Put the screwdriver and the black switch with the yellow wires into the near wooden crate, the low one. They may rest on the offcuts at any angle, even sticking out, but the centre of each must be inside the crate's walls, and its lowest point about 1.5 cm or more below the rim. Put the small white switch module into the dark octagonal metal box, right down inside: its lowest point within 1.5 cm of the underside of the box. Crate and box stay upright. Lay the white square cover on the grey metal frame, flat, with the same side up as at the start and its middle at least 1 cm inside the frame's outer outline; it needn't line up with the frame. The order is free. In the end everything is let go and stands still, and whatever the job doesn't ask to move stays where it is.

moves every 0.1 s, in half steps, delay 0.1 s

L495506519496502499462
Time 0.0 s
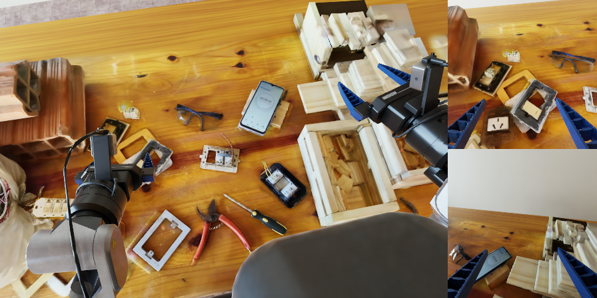C568 R574629348455527585588501547101e592654243 L444665314494561579600501507101e453657209

L489514536492502500463
L484516556487504501476e435478562
L482518566485506500494e423466569
L482514555487506501500
L486514554488504499500
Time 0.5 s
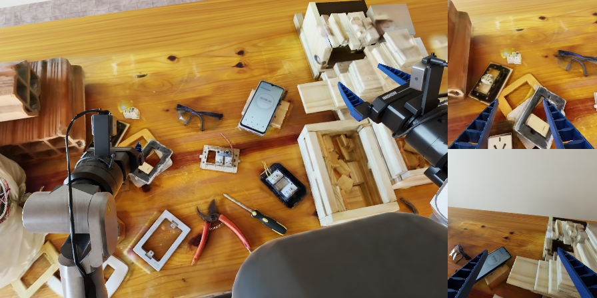C568 R574629348455527585588501547101e592654243 L440670326496569572600501504064e444652221

L485518562486504499500e454458567
L482516564486504499500e451452566
L478516563485506500500
L484518564485506500500
L485514560487504501500
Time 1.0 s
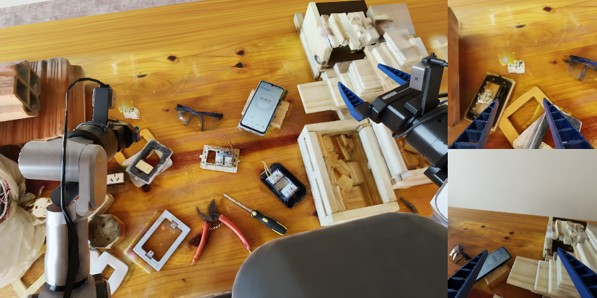C568 R574629348455527585588501547101e592654243 L436675339500577563600500501064e437643235

L492506539494502500500e484462541
L495510530496502499500e484470525
L494520525
L496518524
L499514520498502500500
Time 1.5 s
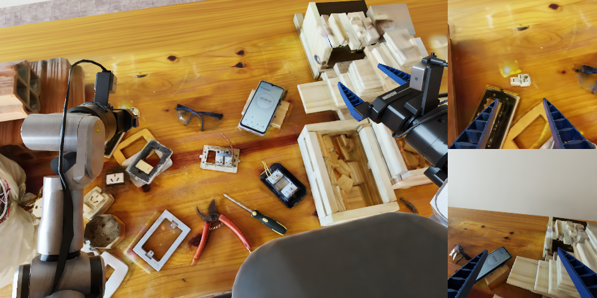C568 R574629348455527585588501547101e592654243 L434679348501581559600500499064e435636245

L500512516
L502508515498500500500
L501508511e495484511
L501506511e493484511
L496506509498502501500
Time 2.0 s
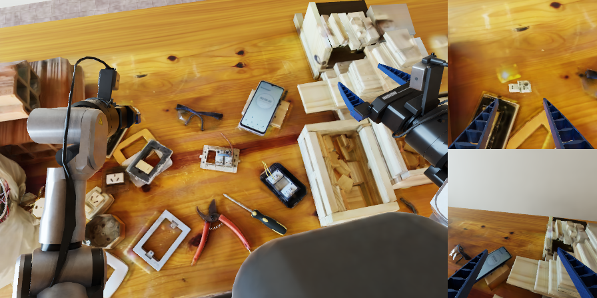C568 R574629348455527585588501547101e592654243 L434682352501581558600499499064e436633248

L500506510
L500502510
L501502504
hold
hold
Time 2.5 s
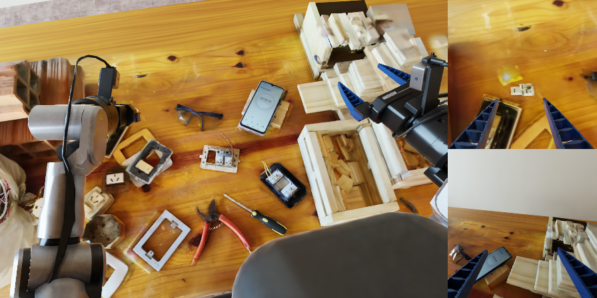C568 R574629348455527585588501547101e592654243 L433683353501582557600500498064e436632250

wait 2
L503512511
L504524517
L502526515
L499522512
L501518513
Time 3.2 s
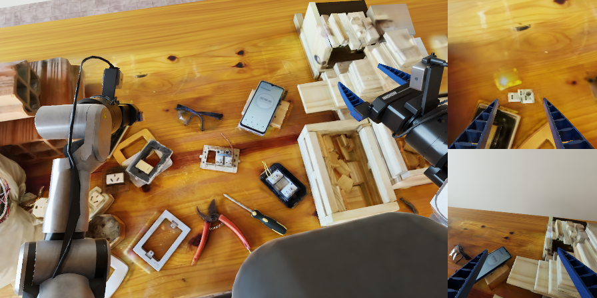C568 R574629348455527585588501547101e592654243 L434687356502582557600499498064e438631252

L501514511
L500510508
L500510506
L500510506
L500510506
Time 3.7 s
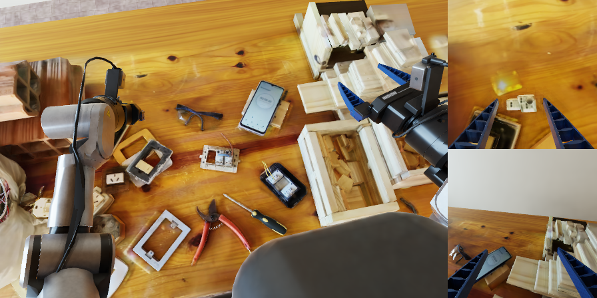C568 R574629348455527585588501547101e592654243 L434691358502582557600500498064e440630255

L500508506500498500500
L503504503
hold
hold
hold
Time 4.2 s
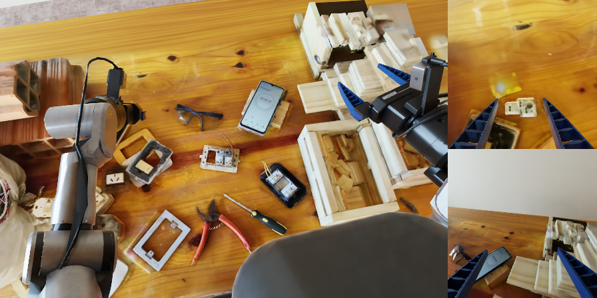C568 R574629348455527585588501547101e592654243 L434692359501582557600500499064e441629256

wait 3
L500500500500500500460
L500500500500500500460
L500500500500500500460
L500500500500500500460
L500500500500500500460
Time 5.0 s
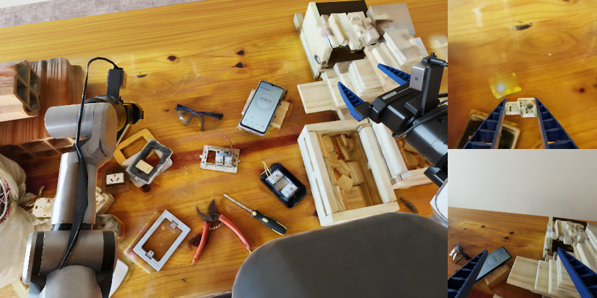C568 R574629348455527585588501547101e592654243 L434692359501582557600500499041e441629256

L500500500500500500460
L499478496
L499458489
L494434474
L492422457
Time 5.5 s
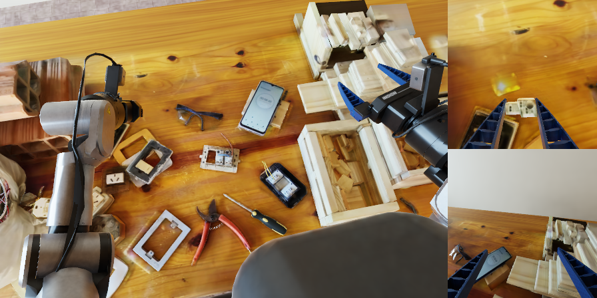C568 R574629348455527585588501547101e592654243 L435686357501582557600499498041e439630254

L491444454
L493474461
L496494466
L496492474500502500490
L497494479e472492481
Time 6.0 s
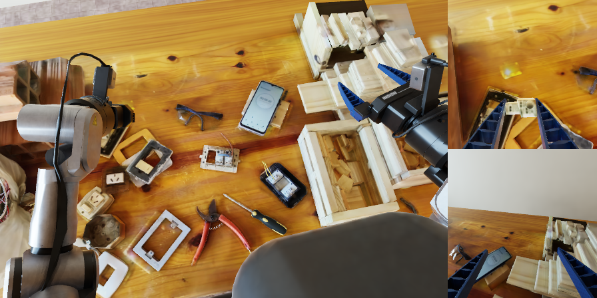C568 R574629348455527585588501547101e592654243 L434676348501582557600500498041e432632246

L496496483e471488483
L495496486
L499496487
L497498487
L497498487e478488488
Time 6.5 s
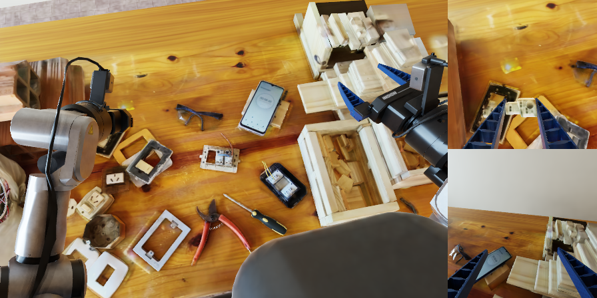C568 R574629348455527585588501547101e592654243 L434674344502582557600500497041e428631243

L497496489e476484488
L496498493
hold
hold
hold
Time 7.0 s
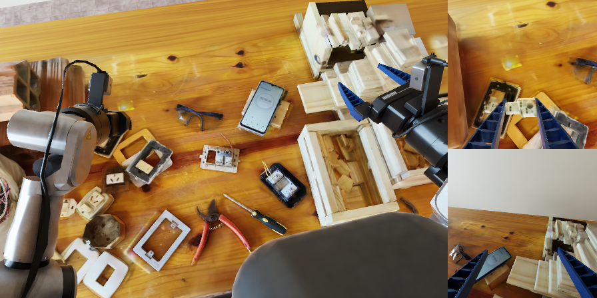C568 R574629348455527585588501547101e592654243 L433674343502582557600500497041e425630240

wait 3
L499500479
L498500460500502500490
L493504438
L493502428498502500490e459494434
L494504441e458484444
L492504440500504502490
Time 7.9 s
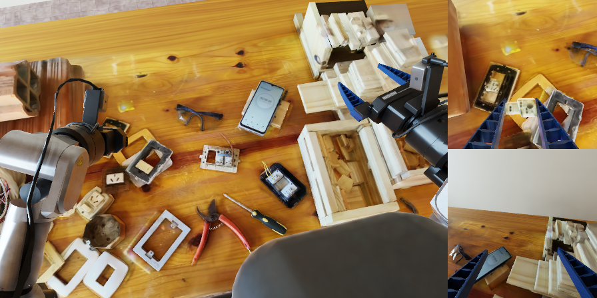C568 R574629348455527585588501547101e592654243 L433674329503582557600499496041e418630228

L497504431
L493504430
L495502431500502500490e471478433
L495502429e469470426
L493504430498504501490
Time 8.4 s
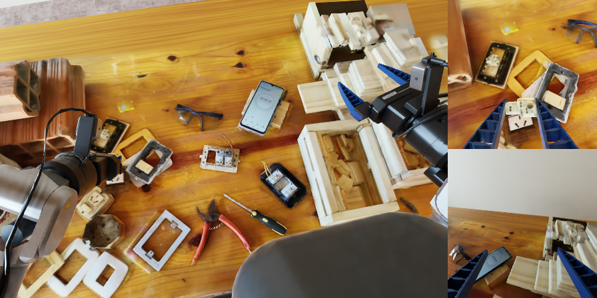C568 R574629348455527585588501547101e592654243 L432674314504582557600499494041e412628214

L495504429
L493504428
L493506430500502500490
L493506430
L493508428
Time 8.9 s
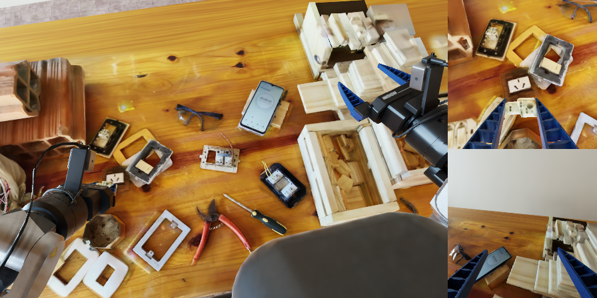C568 R574629348455527585588501547101e592654243 L431675297506582557600499491041e409622196

L494508433500502502490
L496506458
L496506466
L496504468
L496506468498502500490
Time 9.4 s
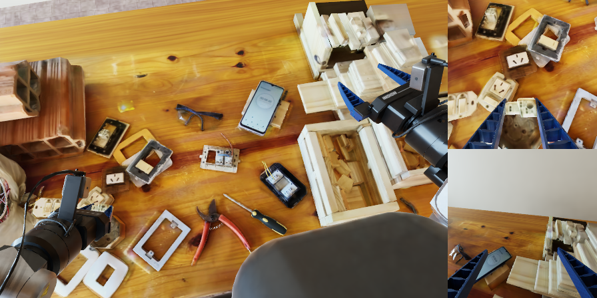C568 R574629348455527585588501547101e592654243 L431676284506582557600500490041e411618183

L498504475
L497502481
L498502483
L497502487
L499502487
